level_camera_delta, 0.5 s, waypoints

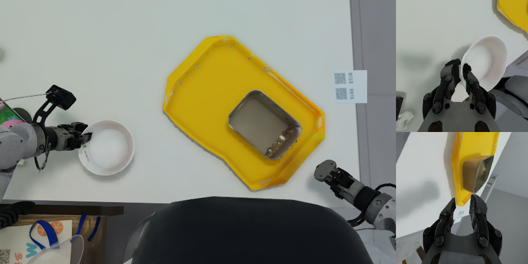R 310 958 79, -60 57 56, -42 -82 38, 33. L -292 978 175, 52 83 22, 82 -40 -42, 4. Camera 1040, 0 98 19, 100 0 0

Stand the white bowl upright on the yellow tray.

R500500500500500500501 L514446511501500500496
